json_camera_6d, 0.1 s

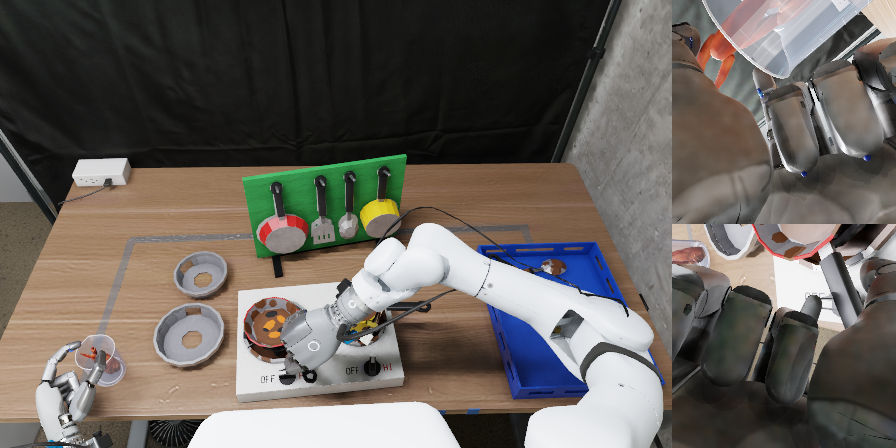R -66 239 975, -34 11 93, 84 -41 35, 35, tips -64 -141 233, -61 -186 234, -30 -144 134, -9 -147 130, 10 -154 122. L -477 249 981, 39 -69 61, -92 -28 27, 47, tips -65 140 226, -64 197 226, -30 153 127, -9 155 123, 10 161 115. Camera 1013, 0 -66 -75
{"right": {"position": [-0.066, 0.239, 0.975], "rotation": [-0.421, -0.906, -0.047, 0.841, -0.409, 0.354], "gripper": 0.035, "thumb": [-0.064, -0.141, 0.233], "index": [-0.061, -0.186, 0.234], "middle": [-0.030, -0.144, 0.134], "ring": [-0.009, -0.147, 0.130], "little": [0.010, -0.154, 0.122]}, "left": {"position": [-0.477, 0.249, 0.981], "rotation": [0.018, 0.665, 0.746, -0.923, -0.277, 0.269], "gripper": 0.047, "thumb": [-0.065, 0.140, 0.226], "index": [-0.064, 0.197, 0.226], "middle": [-0.030, 0.153, 0.127], "ring": [-0.009, 0.155, 0.123], "little": [0.010, 0.161, 0.115]}}

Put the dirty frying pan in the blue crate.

{"right": {"position": [-0.078, 0.253, 0.991], "rotation": [-0.424, -0.905, -0.041, 0.839, -0.409, 0.358], "gripper": 0.034, "thumb": [-0.064, -0.141, 0.233], "index": [-0.061, -0.186, 0.234], "middle": [-0.030, -0.144, 0.134], "ring": [-0.009, -0.147, 0.130], "little": [0.010, -0.154, 0.122]}, "left": {"position": [-0.477, 0.249, 0.981], "rotation": [0.018, 0.665, 0.746, -0.923, -0.276, 0.268], "gripper": 0.050, "thumb": [-0.065, 0.140, 0.226], "index": [-0.064, 0.197, 0.226], "middle": [-0.030, 0.153, 0.127], "ring": [-0.009, 0.155, 0.124], "little": [0.010, 0.161, 0.115]}}
